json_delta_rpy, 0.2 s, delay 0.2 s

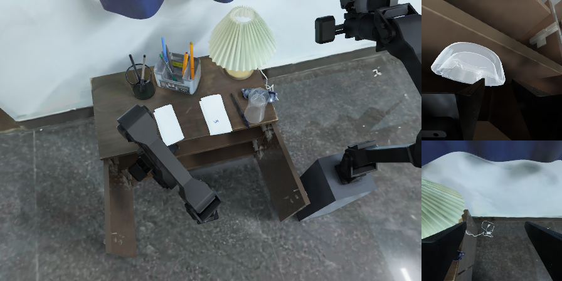R 353 -232 283, 77 -2 -64, 0 -100 2, 86. L 291 373 -131, 72 26 -65, -43 89 -13, 39. Camera -165 266 900, 39 -11 -91, -26 -97 1

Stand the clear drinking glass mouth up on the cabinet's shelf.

{"left": {"position": {"x": -6.2, "y": -0.8, "z": 2.4}, "rotation": {"roll": 0.5, "pitch": 2.1, "yaw": 1.0}}}
